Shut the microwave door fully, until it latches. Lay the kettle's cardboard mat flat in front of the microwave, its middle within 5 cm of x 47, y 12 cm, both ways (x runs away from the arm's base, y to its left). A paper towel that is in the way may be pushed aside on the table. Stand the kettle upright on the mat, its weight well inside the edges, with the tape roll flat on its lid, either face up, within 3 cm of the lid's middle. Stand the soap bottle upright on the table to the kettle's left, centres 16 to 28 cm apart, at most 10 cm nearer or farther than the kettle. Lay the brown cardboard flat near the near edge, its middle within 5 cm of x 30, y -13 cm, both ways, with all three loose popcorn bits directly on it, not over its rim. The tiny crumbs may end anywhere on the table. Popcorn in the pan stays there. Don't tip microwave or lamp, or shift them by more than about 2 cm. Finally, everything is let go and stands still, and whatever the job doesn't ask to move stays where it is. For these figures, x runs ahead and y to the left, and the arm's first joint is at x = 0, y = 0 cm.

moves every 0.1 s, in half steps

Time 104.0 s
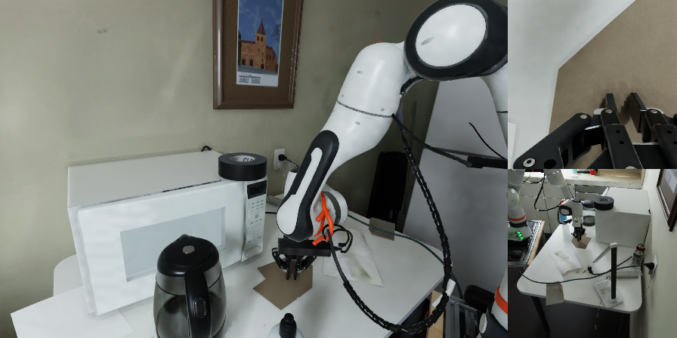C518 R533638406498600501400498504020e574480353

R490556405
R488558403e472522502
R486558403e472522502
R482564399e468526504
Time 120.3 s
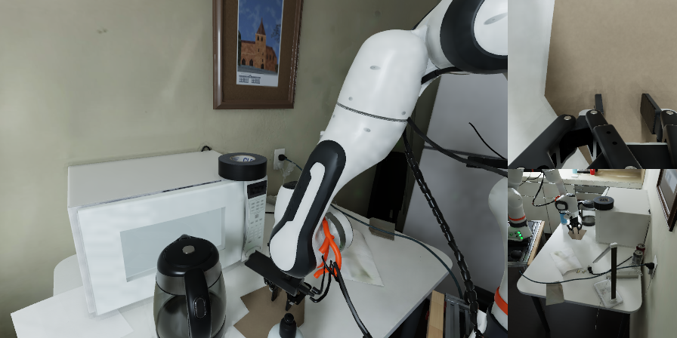C518 R522638380495600504423494564042e569479337

R565520428491514487500
R565520430491514487500
R564520432491514487500
R566522432491514487500
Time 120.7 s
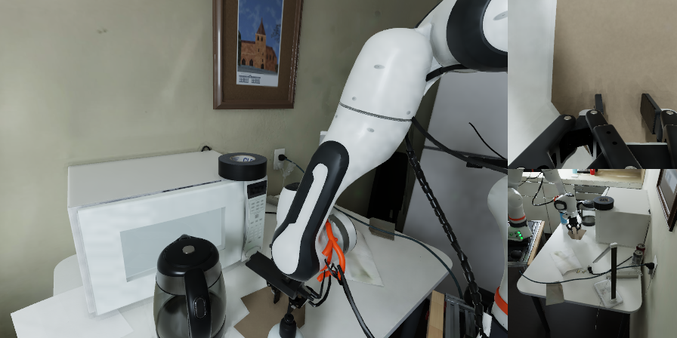C518 R523638378495600504428494569042e569478336

R566520432491514487500
R567520430491514487500
R564520434491510487500
R562520438491506487500
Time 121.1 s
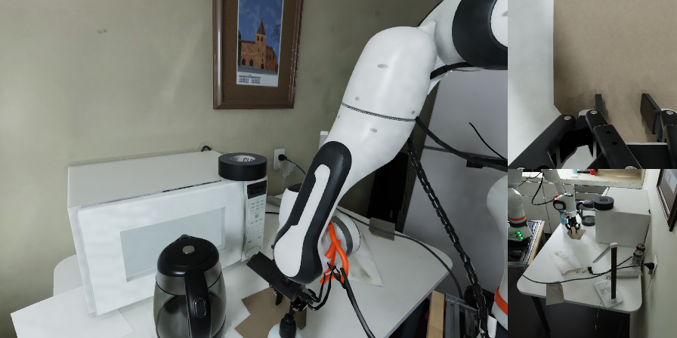C518 R524638377495600504432494573042e570478335

R560520442491504487500
R558518444491502487500
R500500500500500500500
hold
R500498500
R500496500
R502494500
R502492498
R502492498
R502492498
R502492498
R502492498
R502492498
R502492498
R502492498
R502492498
R502492498
R502460498
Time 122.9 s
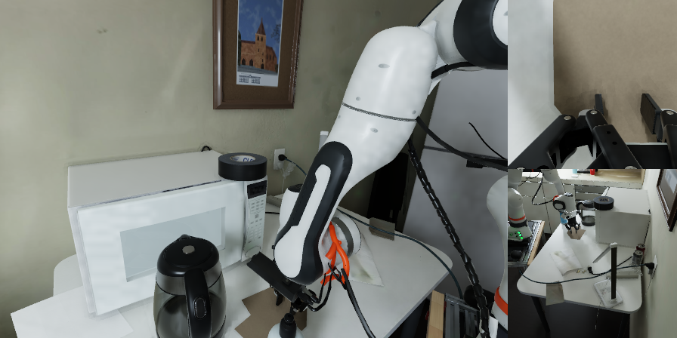C518 R524638377495600504432493573042e570477334

R502428498
R500390494
R501362478
R499350454492492501500
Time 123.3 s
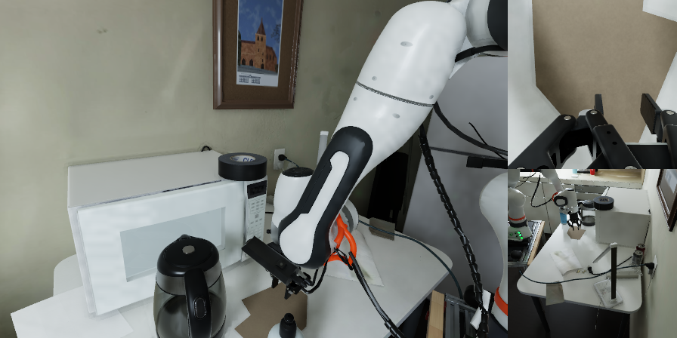C518 R521625382496599511431489572042e577473330

R502352434490482499500
R496364414488470497506
R490376405488460495506
R480384403488454495507
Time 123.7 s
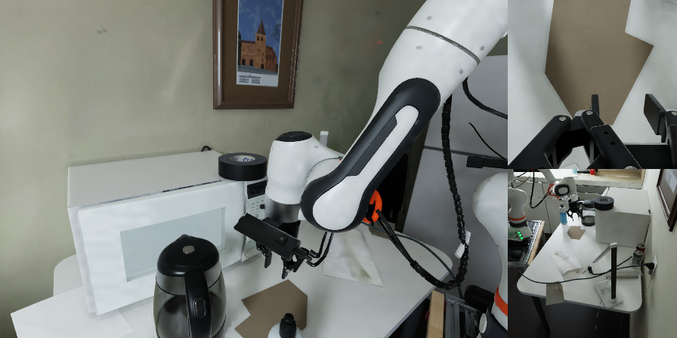C518 R516606375496599512420489559049e596464333

R472384410492450493500
R463382415494448494500
R457382419499446492500
R453390421501442492500
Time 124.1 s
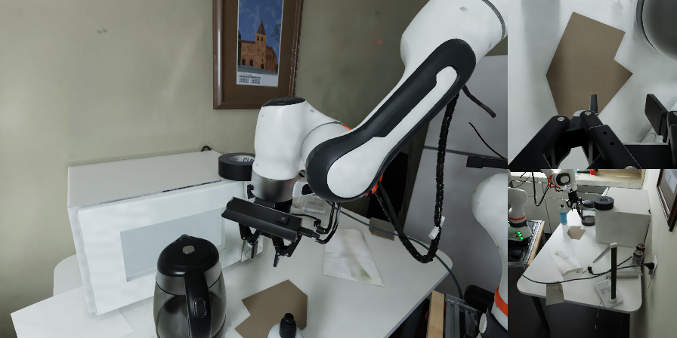C518 R507589365494599511408490538051e608462338

R451398425503440490500
R450418433503442488507
R452434441503444488507
R467456456501456488505
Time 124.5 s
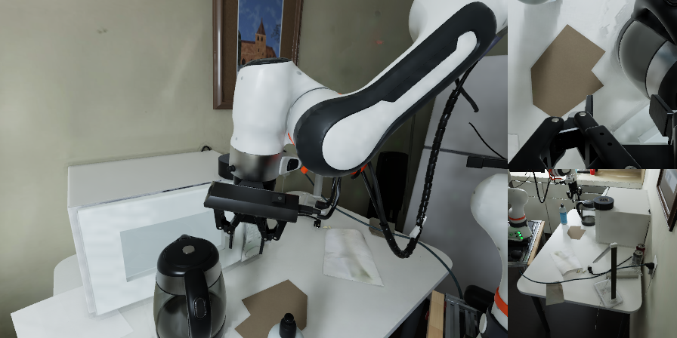C518 R496577355492599513401491512058e608462337

R461472457503456488500
R451482455503454486500
R462490462503462488500
R454498461503462486504
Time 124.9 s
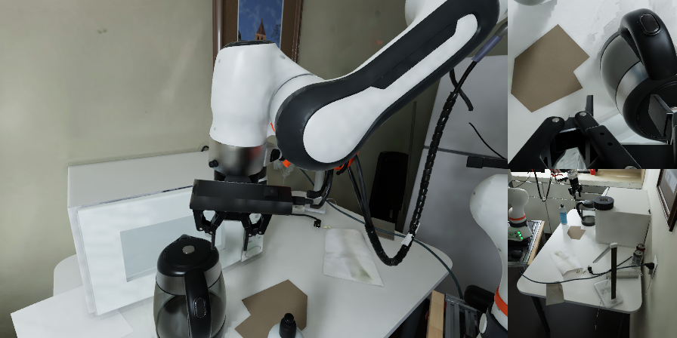C518 R488573350491599514401492492058e603462332

R454506465505462486500
R454506467503462486500
R458510471503466488500
R465512476503472490500
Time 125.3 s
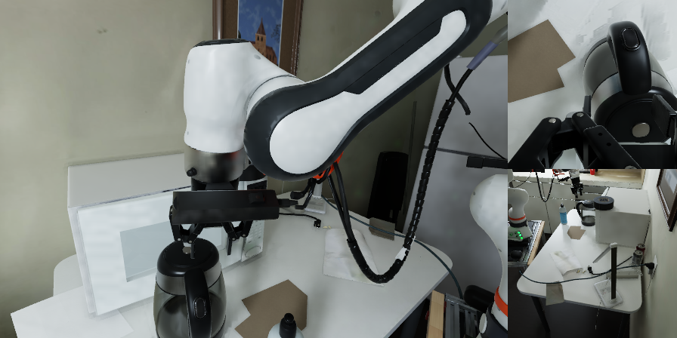C518 R480574346492598516403496476062e596464326

R473512480501476490500
R479510483501480492500
R483506485498482494500
R487504487498484494500
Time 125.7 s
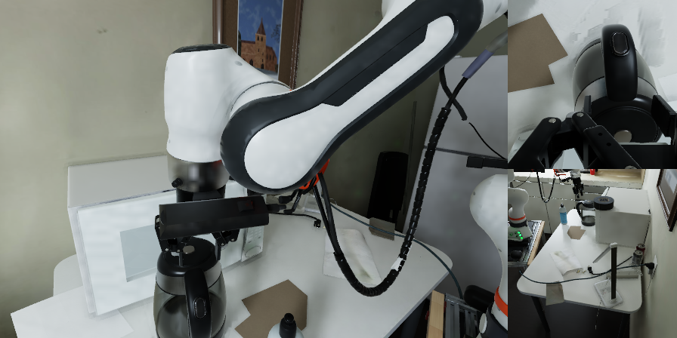C518 R476576344492598517405498468062e591466321

R489504487498486494500
R489504489498486496500
R489504489496488496500
R493502492496490496500
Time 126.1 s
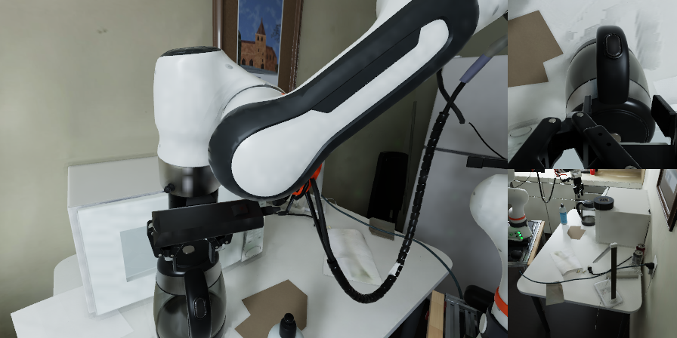C518 R474577343492598518407500463062e588467319

R496500494496492496500
R502498496496494496500
R504498496494496498500
R506496494494496498500
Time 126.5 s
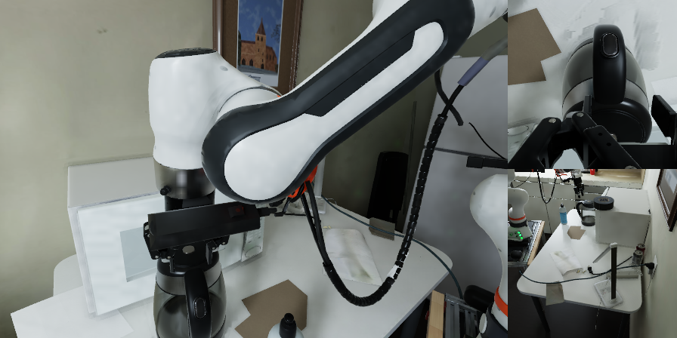C518 R473577342492598518407500462062e587467318

R508496495494496498500
R508496497496496498500
R508496497
R508496497
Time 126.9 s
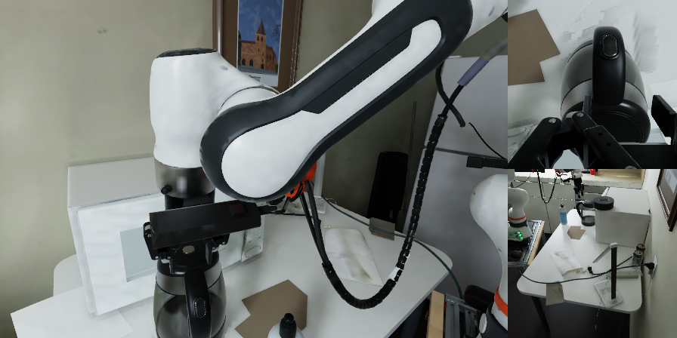C518 R473577342492598517408500461062e587467318

R508496497
R508496499
R506496498
R506496498
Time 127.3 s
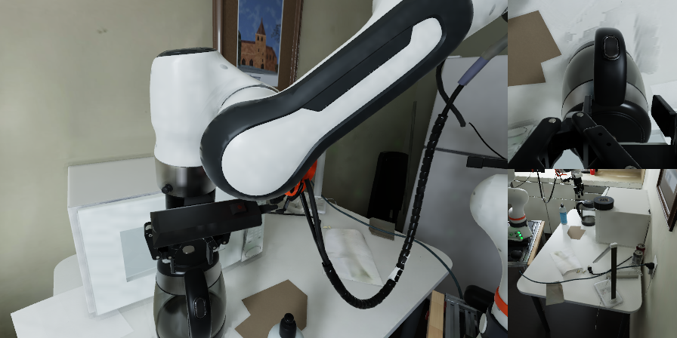C518 R473577342493598516408500461062e587467319

R504496498
hold
hold
hold
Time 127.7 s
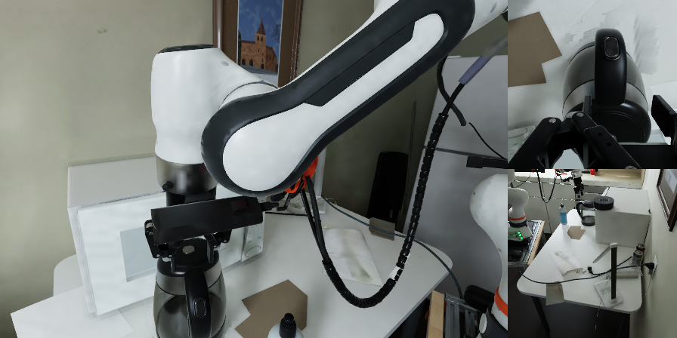C518 R474577342493598516408500461062e588467319

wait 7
R502524504
R501542510500502500500
R499562512
R493574516
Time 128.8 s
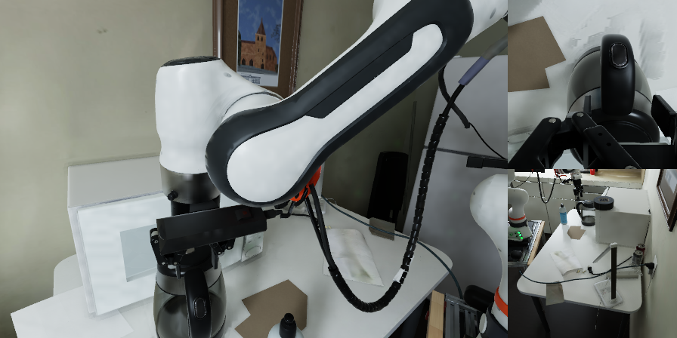C518 R476581342495599515408501461062e587468318

R487580519
R483580519
R481574517
R479568515
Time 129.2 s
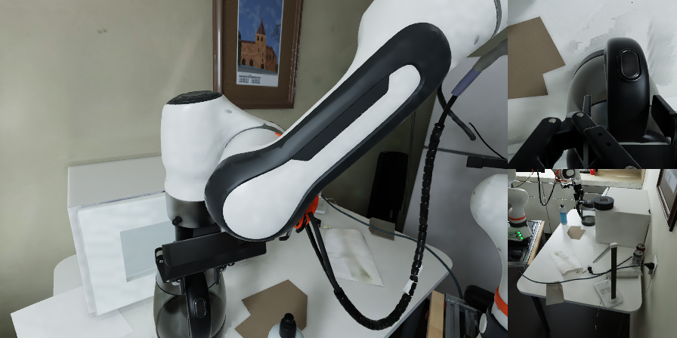C518 R476591344495599516408501461062e582470316

R477554517
R477542519
R477530521
R477522523
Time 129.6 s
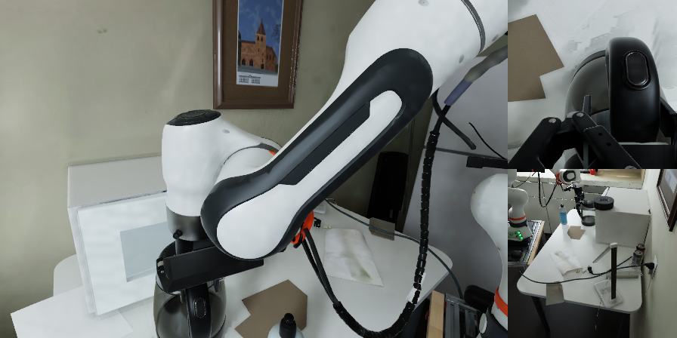C518 R476596345495599516408502462062e579472314

R477516517
R477512513
R477510509
R478510507
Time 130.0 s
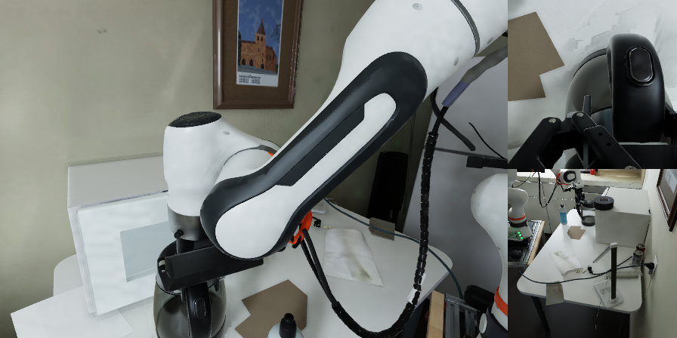C518 R475597346495599516408501461062e578472315

R478510507
R479510509
R484508507502502502460
R490504507502502500460
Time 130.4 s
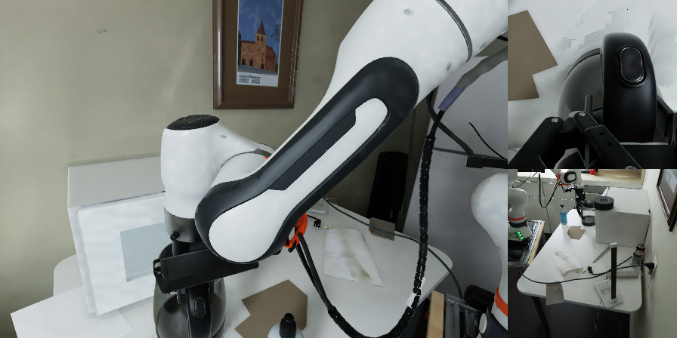C518 R473598346493599515408500461054e577473314

R495502510502502500460
R497502510502502500460
R499502510502500500460
R501502508502500500460
